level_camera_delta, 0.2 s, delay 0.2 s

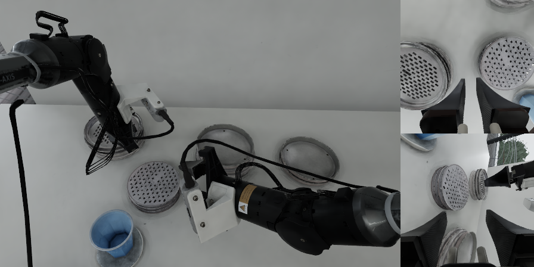R -6 397 261, -69 46 56, -26 -88 40, 65. L -152 397 359, 13 99 9, 55 0 -83, 16. Camera 496, 2 71 70, 100 -3 0

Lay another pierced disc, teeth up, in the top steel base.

R485495493515491503501 L500500500500500500501
